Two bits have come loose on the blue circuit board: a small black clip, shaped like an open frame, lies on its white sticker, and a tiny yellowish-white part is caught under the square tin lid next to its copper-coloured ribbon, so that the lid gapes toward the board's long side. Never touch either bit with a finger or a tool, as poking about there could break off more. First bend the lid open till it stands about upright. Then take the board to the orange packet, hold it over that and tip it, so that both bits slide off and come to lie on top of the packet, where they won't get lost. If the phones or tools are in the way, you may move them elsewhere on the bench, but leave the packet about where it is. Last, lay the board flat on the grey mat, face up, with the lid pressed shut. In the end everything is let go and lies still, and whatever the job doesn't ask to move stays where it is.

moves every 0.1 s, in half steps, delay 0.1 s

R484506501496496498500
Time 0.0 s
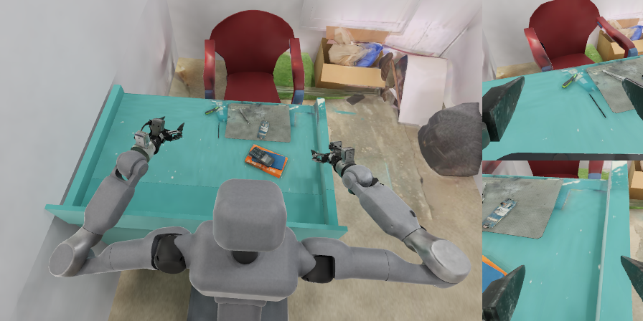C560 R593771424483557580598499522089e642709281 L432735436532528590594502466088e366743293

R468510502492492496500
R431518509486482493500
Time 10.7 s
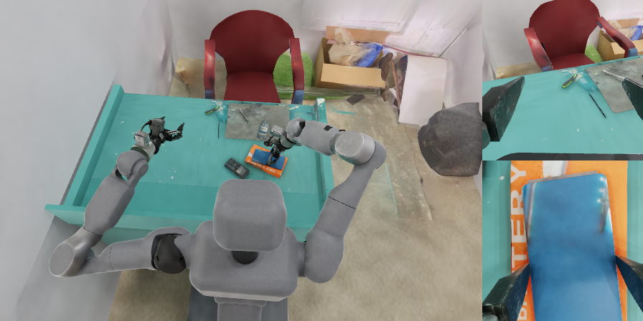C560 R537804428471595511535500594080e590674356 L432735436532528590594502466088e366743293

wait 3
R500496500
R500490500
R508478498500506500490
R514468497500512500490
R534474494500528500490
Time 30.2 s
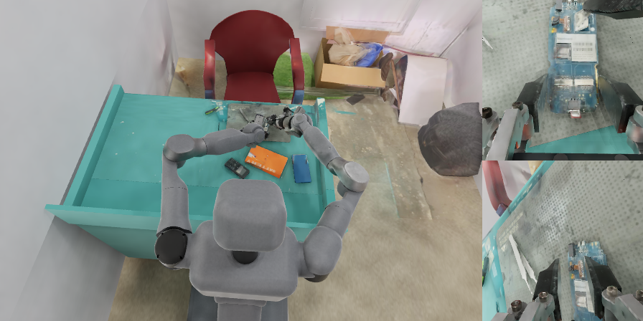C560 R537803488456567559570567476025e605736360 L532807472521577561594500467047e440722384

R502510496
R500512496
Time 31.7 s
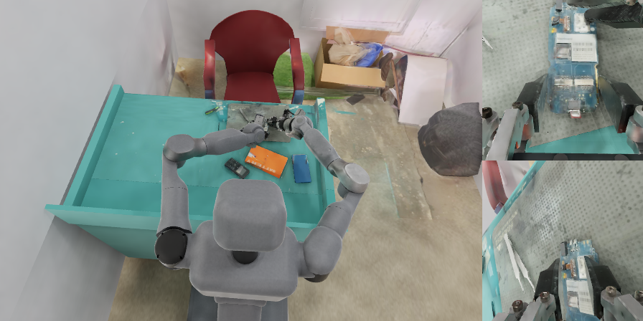C560 R537805488455567560570568477024e605738359 L532807472521577561594500467048e440722384

R529464487498500498510 L500500500500500500513
R545444482500500500510 L502496496500500500507
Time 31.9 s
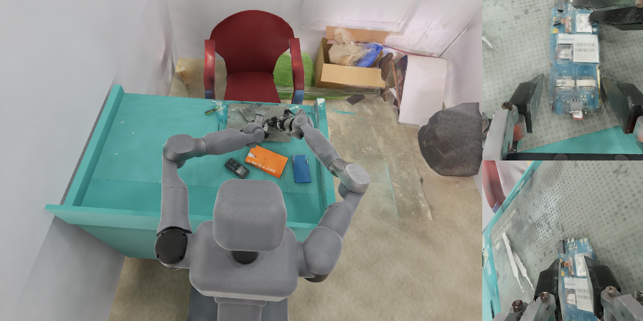C560 R539804486456568559571567476025e607737359 L531808473521576561595500467056e440722384

R559430477502500500521 L502478496
R565428473502500500516 L504460496
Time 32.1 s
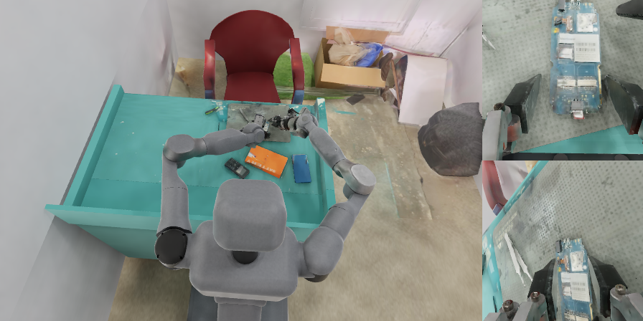C560 R544799484456568558571566476034e611734356 L531808472521577561595500468060e440722384

R559434475502500502520 L482442495
R553438479504502502513 L458430494
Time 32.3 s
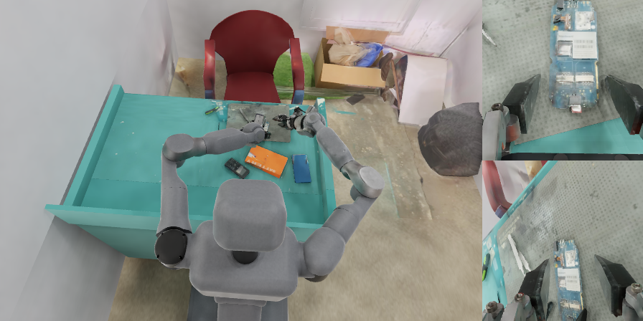C560 R550794481456569558571566476046e616732352 L531805471521577560594500467061e439720384

R535456484502500500511 L434430489
R520468491502500500506 L433430481
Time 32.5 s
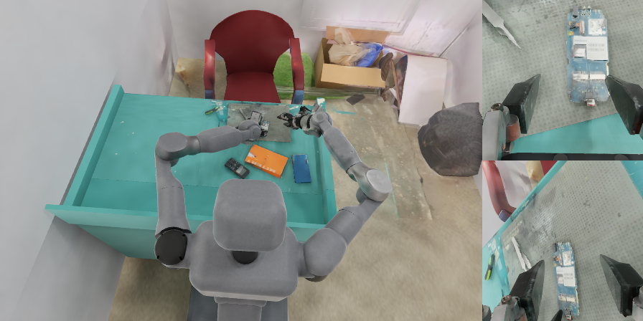C560 R555789479457568559571566475055e619730349 L524800471520577560595500468061e432717383

R506480498e506504492 L439434481
R500486500 L447440481
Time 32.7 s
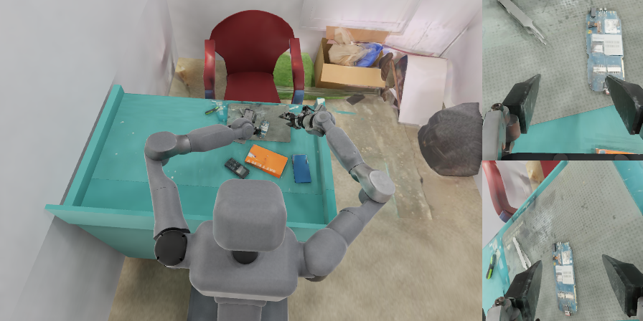C560 R557787478457568559571566476059e620730348 L517794469520577560595500468061e425713381

R496492500 L469454486e465458482
R498494500 L482466493e483462487
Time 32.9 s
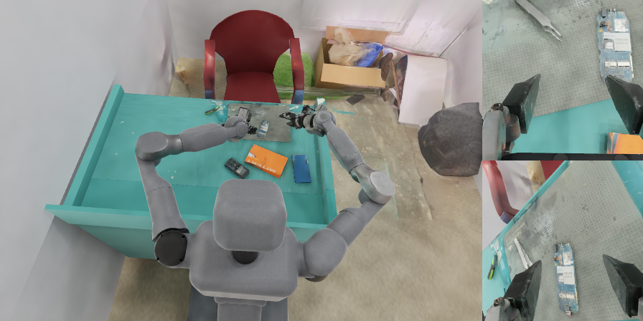C560 R557787478457568559571566476059e621730347 L511790467521577560595500468061e419710379

R500492500 L494478500
R500492502 L496484504
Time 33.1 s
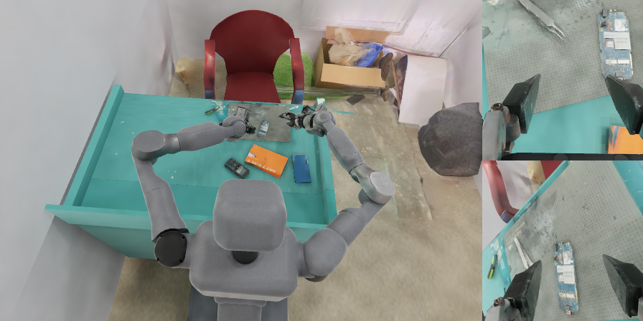C560 R557787478457568559571566476059e621730347 L510788466521577560595500467061e418707378

R500494502 L504488502
R498496500 L504488502
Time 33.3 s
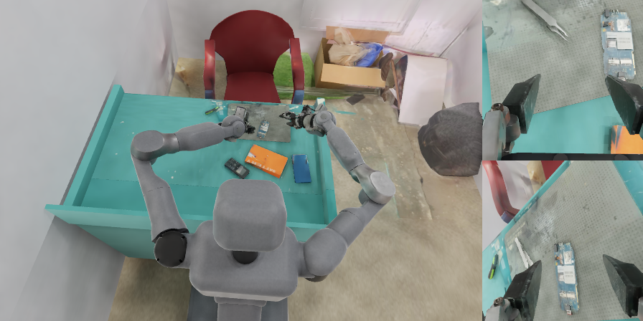C560 R557786478456568559571567476059e621730347 L510788466521577560595500467061e418707378

L504488502
L504488502
L502490502
L502492502
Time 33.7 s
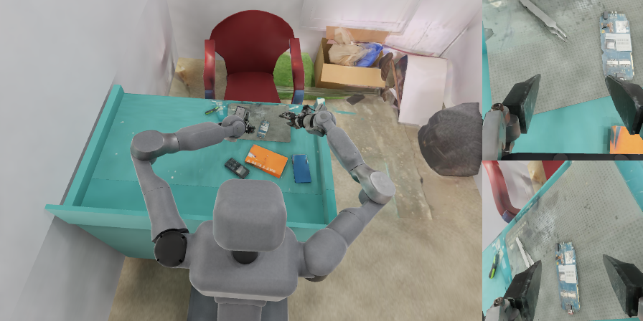C560 R557786478456568559571567476059e621730347 L510787466521577560594500467061e418707378

L502494502
hold
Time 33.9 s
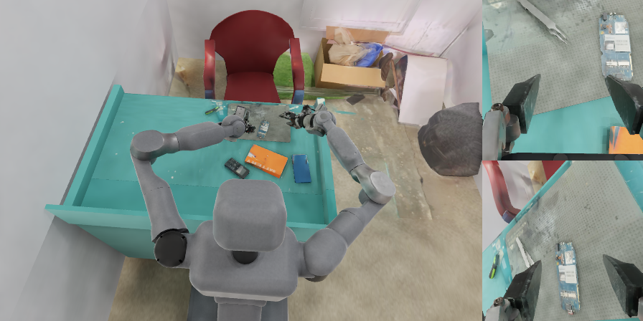C560 R557786478456568559571567476059e621730347 L510787466521577561594500467061e417706377

hold
hold
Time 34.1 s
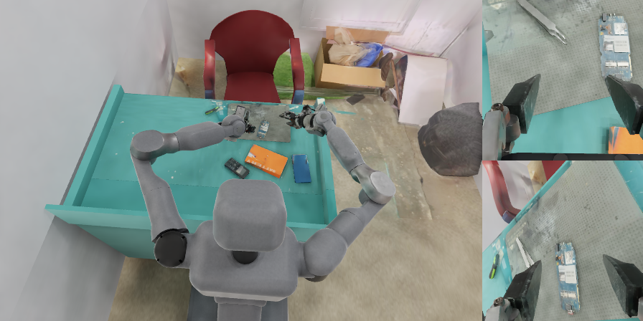C560 R557786478456568559571567476059e621730347 L510787466521577561594500467061e417706377

hold
hold
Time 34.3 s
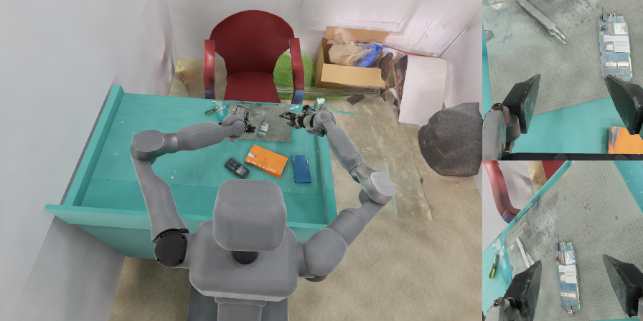C560 R557786478456568559571567476059e621730347 L510787466521577561594500467061e417706377

hold
hold
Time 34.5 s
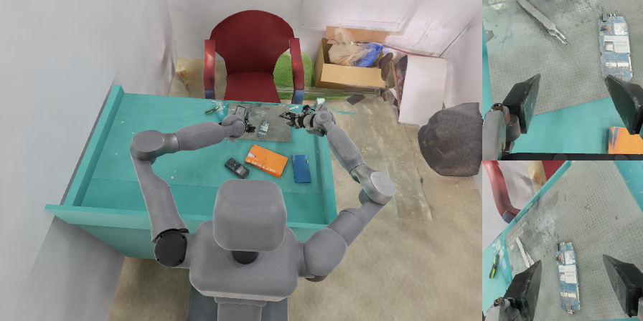C560 R557786478456568559571567476059e621730347 L510787466521577561594500467061e417706377

hold
hold
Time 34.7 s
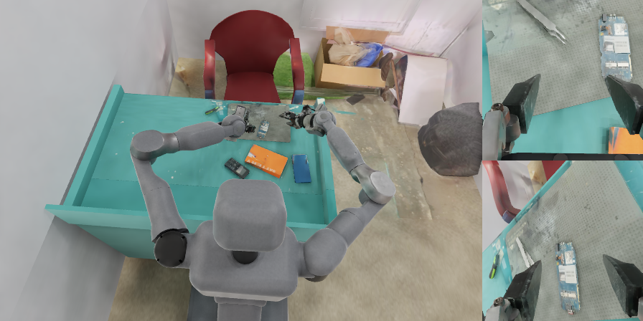C560 R557786478456568559571567476059e621730347 L510787466521577561595500467061e418706377

hold
hold
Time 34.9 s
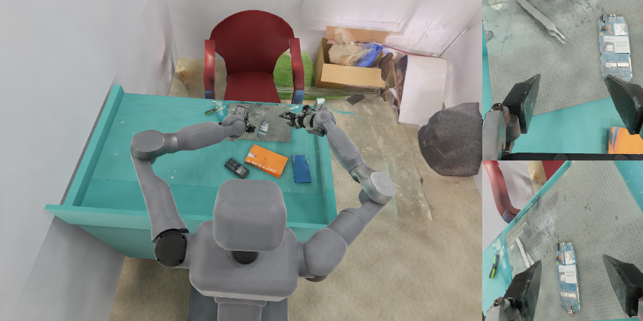C560 R557786478456568559571567476060e621730347 L510787466521577561595500467061e418706377

hold
hold
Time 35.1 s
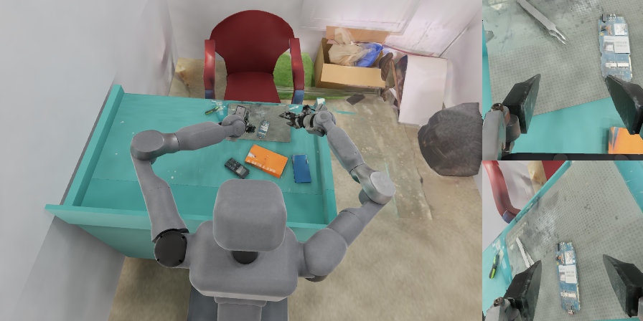C560 R557786478456568559571567476060e621730347 L510787466521577561595500467061e418706377

done
